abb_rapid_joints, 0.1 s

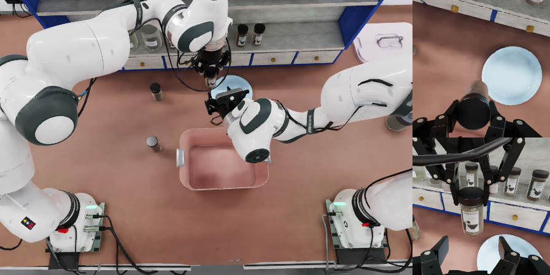R joints 24 16 38 -131 -115 131 137, 409 -21 193, 85 27 -45, 31 -95 1, 72. L joints -37 31 -14 -85 8 115 -68, 474 8 225, 2 -1 -100, 26 -97 1, 45. Camera -88 27 1045, 35 0 -94, -1 -100 -1
T_ROB_R: MoveAbsJ [23.7,15.5,38.1,-131.2,-114.5,131.5,136.9], vmax, fine, tool0;
T_ROB_R: g_MoveTo 71.9;
T_ROB_L: MoveAbsJ [-37.3,30.6,-13.7,-84.9,8.3,114.7,-68.0], vmax, fine, tool0;
T_ROB_L: g_MoveTo 44.7;

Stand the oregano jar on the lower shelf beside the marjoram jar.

T_ROB_R: MoveAbsJ [23.8,16.2,38.0,-130.7,-114.7,131.6,137.0], vmax, fine, tool0;
T_ROB_L: MoveAbsJ [-38.2,31.8,-13.4,-82.4,8.2,112.6,-67.9], vmax, fine, tool0;
T_ROB_L: g_MoveTo 4.3;
